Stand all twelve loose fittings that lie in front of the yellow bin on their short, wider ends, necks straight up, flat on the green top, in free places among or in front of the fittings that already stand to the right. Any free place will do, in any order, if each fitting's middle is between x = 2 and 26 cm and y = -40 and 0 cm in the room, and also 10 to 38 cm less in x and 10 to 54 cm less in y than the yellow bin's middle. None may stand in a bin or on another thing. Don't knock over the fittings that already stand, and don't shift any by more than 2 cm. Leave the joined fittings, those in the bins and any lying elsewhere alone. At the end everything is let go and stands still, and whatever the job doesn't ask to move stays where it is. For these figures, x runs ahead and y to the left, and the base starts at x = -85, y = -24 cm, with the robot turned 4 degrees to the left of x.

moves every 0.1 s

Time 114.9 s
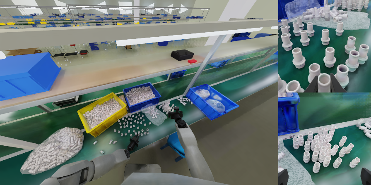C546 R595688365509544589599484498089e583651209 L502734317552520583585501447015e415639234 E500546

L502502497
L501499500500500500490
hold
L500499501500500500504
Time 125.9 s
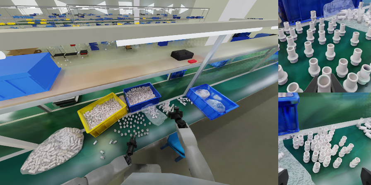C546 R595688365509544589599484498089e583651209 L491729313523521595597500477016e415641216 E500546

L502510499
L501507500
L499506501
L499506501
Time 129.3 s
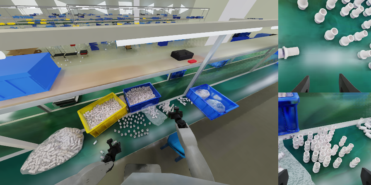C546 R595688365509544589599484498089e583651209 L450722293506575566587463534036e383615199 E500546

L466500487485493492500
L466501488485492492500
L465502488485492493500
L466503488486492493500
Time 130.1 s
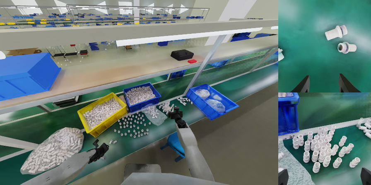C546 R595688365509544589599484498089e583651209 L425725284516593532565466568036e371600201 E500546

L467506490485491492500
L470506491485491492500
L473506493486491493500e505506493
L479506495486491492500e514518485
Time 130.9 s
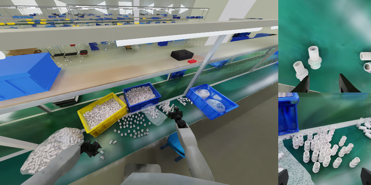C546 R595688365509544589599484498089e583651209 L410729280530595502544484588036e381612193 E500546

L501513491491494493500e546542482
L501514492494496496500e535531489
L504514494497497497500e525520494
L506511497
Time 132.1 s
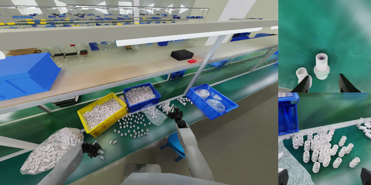C546 R595688365509544589599484498089e583651209 L410736278535594498539488591036e394624189 E500546

L499498500
hold
hold
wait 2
L499503500
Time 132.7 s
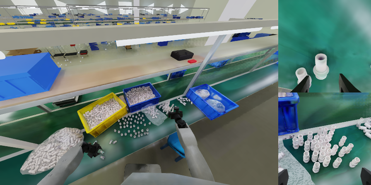C546 R595688365509544589599484498089e583651209 L410736278535594498539488591036e395624189 E500546

L498508500500501500500
L498507499
L500505502
L500505502
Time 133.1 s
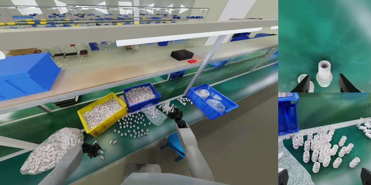C546 R595688365509544589599484498089e583651209 L409738278535594497539488591036e396626190 E500546

L500507501
L500507500e509506501
L500507501e509506501
L502507500
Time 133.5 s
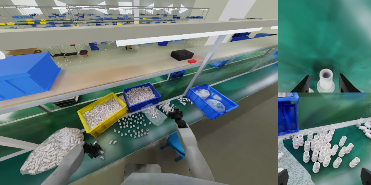C546 R595688365509544589599484498089e583651209 L409742278535594497539488591036e398628191 E500546

L500503501
hold
hold
hold
hold
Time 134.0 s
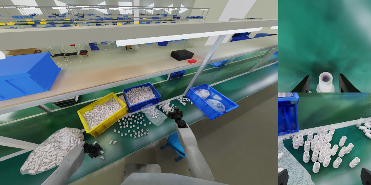C546 R595688365509544589599484498089e583651209 L409742278535594498539488591036e398628192 E500546

L500499500500500500464
L500499500500500500464
L500499500500500500478
L500499500500500500486
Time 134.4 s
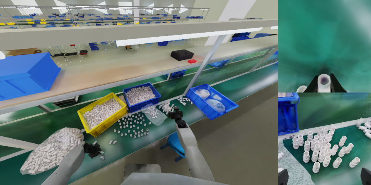C546 R595688365509544589599484498089e583651209 L408742278535594498539488591015e398628191 E500546

L500491500500500500486
L500484500500500500486
L506475502506503505490
L507472503512506511490
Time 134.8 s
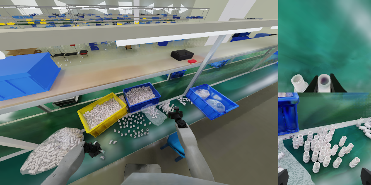C546 R595688365509544589599484498089e583651209 L411736280531595503542484589015e397626188 E500546

L519474503514508512490
L527480503513508512490
L532484506513508512490
L536486508514507511490
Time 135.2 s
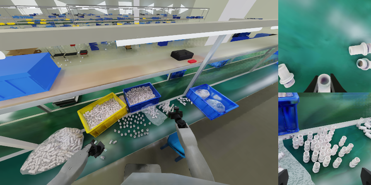C546 R595688365509544589599484498089e583651209 L419729284513597520556476580015e396623180 E500546

L536488510514507511490
L536489510514507511490e506500493
L535490511514507510490e507502496
L533490513515507511490
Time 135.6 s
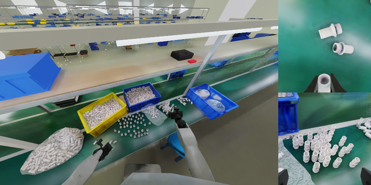C546 R595688365509544589599484498089e583651209 L433727286501593537568472567015e400624177 E500546

L533492513515506511490
L535491515515506511490
L536492515514507510490
L534493516514507511490
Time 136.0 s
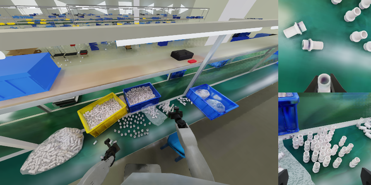C546 R595688365509544589599484498089e583651209 L447724291491582556580472553015e406628177 E500546

L532494518515506511490
L531495518515505511490
L532498517514506511490
L532499518514506511490
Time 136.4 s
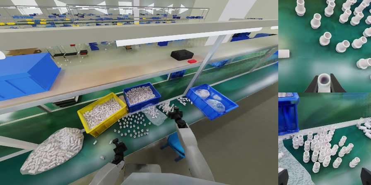C546 R595688365509544589599484498089e583651209 L460723298486566574589476539015e414634179 E500546

L529500521515506511490
L527502521515506511490
L522505520514506512490e530515511
L518507518514505512490e530514511
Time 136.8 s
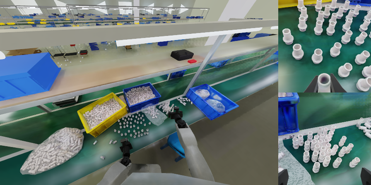C546 R595688365509544589599484498089e583651209 L470725305484546587596485525015e423641185 E500546

L514509513514505511490
L510511509514506511490
L503510508514506511490
L499510505514506512490
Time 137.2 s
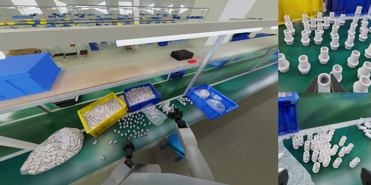C546 R595688365509544589599484498089e583651209 L475729308488525596599497513015e431645189 E500546

L497509504508503507504e517505505
L498509502e516503499
L502506500
L504507496499500500490
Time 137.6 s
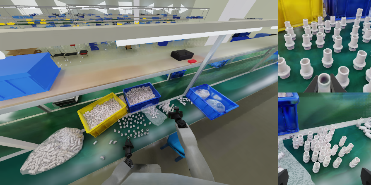C546 R595688365509544589599484498089e583651209 L473732310488520597599500512015e436647191 E500546

L500507498
L499507499500500500504
L499503500
L499499502e507500498
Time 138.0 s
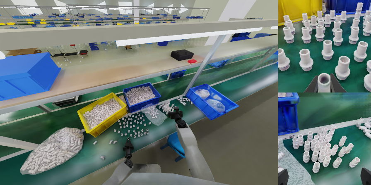C546 R595688365509544589599484498089e583651209 L474735309488521597599501512015e437647192 E500546

L499498501501500500490e506499497
hold
L501500497500499500504
L500499498
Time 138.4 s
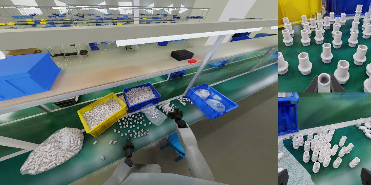C546 R595688365509544589599484498089e583651209 L474734310488520597599501512015e439647191 E500546

hold
hold
hold
hold
hold
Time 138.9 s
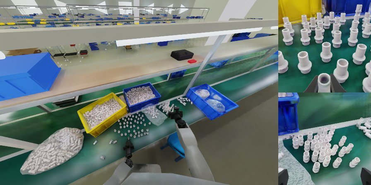C546 R595688365509544589599484498089e583651209 L474735309488520597599501512015e439647191 E500546

L499499500500500500516
L500499500500500500516
L500499500500500500512
hold
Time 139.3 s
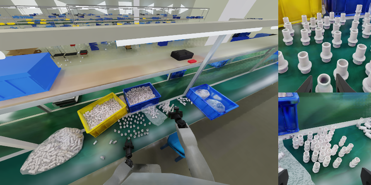C546 R595688365509544589599484498089e583651209 L474734309488520597599501512029e439647191 E500546

L500496498
L500493497
L499491494499498497500
L498489494499496493500
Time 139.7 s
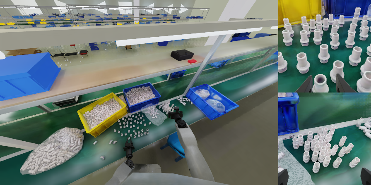C546 R595688365509544589599484498089e583651209 L475732308486520597599497515029e439647188 E500546

L495488493498492489500e505495481
L494487492497489486500e508495479
L494487490497487484505
L500486489497489484505
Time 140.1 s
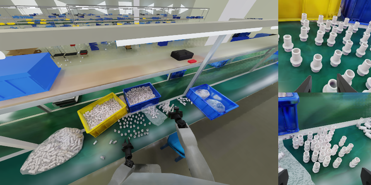C546 R595688365509544589599484498089e583651209 L471728305476527593593479530032e440645182 E500546

L494487491497489484500
L487488493497489485500
L485489494498489485500
L486490494498489484500e506493483
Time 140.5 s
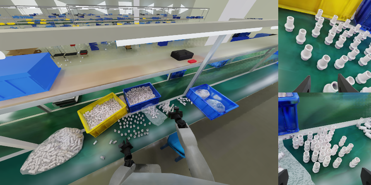C546 R595688365509544589599484498089e583651209 L466724303468537587580461546033e441643176 E500546

L485492494497488484500e508494484
L486494494497488484500
L489495495498489484500
L487495497498489485500
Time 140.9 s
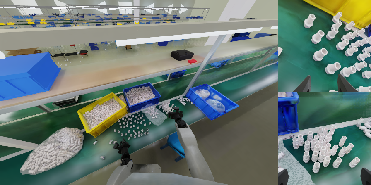C546 R595688365509544589599484498089e583651209 L459723300463548579560447560033e443641171 E500546

L483496497497488485500
L484496499498489484500
L485496499498489484500
L485498498497489485500
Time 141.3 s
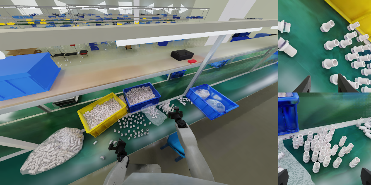C546 R595688365509544589599484498089e583651209 L451722300462559571537439571033e444640168 E500546

L486498498498488485500
L486499499498488484500
L486500499498488484500
L485500500498489484500
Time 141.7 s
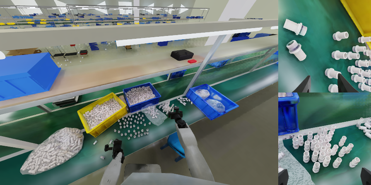C546 R595688365509544589599484498089e583651209 L445723299465570562510437577033e447640167 E500546

L485501499497489484500
L486501500497489485500
L486501500498488485500
L487501501498488484500
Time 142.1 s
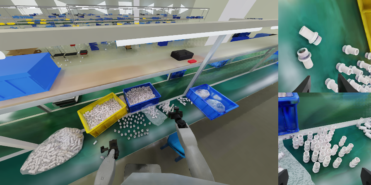C546 R595688365509544589599484498089e583651209 L438725297471580553482441579033e450641168 E500546

L487502502498488484500
L487501503498489484500
L489502504499489484500
L490502503498488485500e513505511
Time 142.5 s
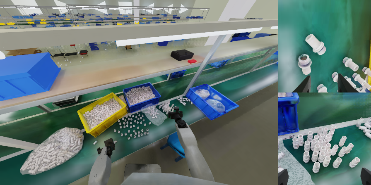C546 R595688365509544589599484498089e583651209 L431726297482587546457451576033e454643170 E500546

L492503502498488485500
L495503503498488484500
L495503503498488484500
L494503503498488484500
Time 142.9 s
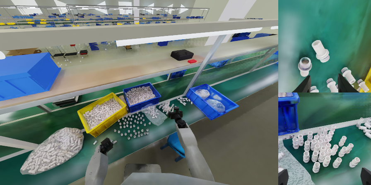C546 R595688365509544589599484498089e583651209 L428728297494591540435466568033e458645175 E500546

L496502504498488484500
L497503503498488484500
L497503503498488485500
L498502503498488485500
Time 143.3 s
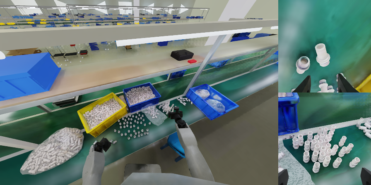C546 R595688365509544589599484498089e583651209 L426730297508592537419484556033e461647181 E500546

L499502503498488484500
L499502504498488484500
L500505504499493491500e514503517
L501506504500498498500e514502513
